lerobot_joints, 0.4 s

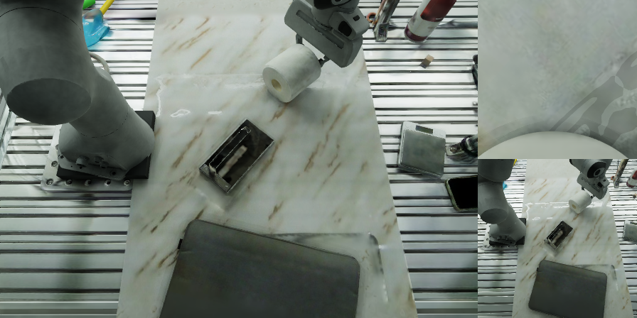R joints 20 31 8 -121 -10 136 37, 454 233 71, -22 -18 -96, 69 -73 -2, 56. Camera 279 -318 709, -1 38 -92, 100 0 -1
{"j1.pos": 20.0, "j2.pos": 31.4, "j3.pos": 7.7, "j4.pos": -121.3, "j5.pos": -10.5, "j6.pos": 135.5, "j7.pos": 37.2, "grip.pos": 72}

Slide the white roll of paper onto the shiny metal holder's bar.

{"j1.pos": 20.5, "j2.pos": 26.8, "j3.pos": 7.3, "j4.pos": -128.7, "j5.pos": -14.2, "j6.pos": 140.6, "j7.pos": 34.3, "grip.pos": 72}
